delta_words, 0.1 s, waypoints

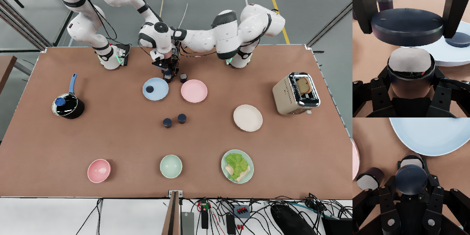R -74 839 661, 2 100 3, -93 1 37, 60. L -80 919 650, -24 36 -90, -96 0 26, 60. Camera 940, -1 94 33, 100 1 0

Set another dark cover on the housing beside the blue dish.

R left 1 down 19 near 4 tipnear 1 ccw 7 tipleft 1 close 14 L right 3 away 2 tipaway 1 close 15
